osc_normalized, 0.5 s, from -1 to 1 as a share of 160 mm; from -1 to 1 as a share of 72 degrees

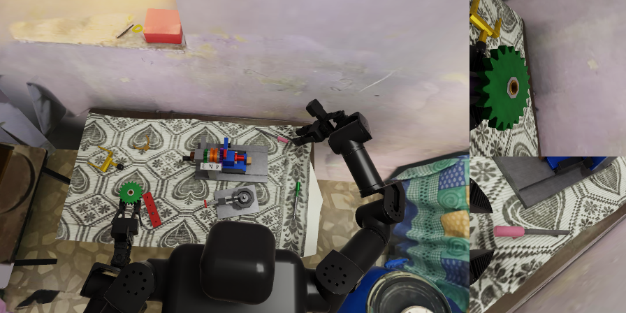R 552 -225 92, 6 56 -82, 85 -46 -25, 41. L 256 397 142, 97 8 -23, 4 -98 -18, 22. Camera 68 15 1243, 32 1 -95, 6 -100 1

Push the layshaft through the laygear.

[0.000, 0.000, 0.000, 0.000, 0.000, 0.000, 0.15, 0.385, -0.420, 0.191, 0.293, 0.042, -0.327, 1.00]
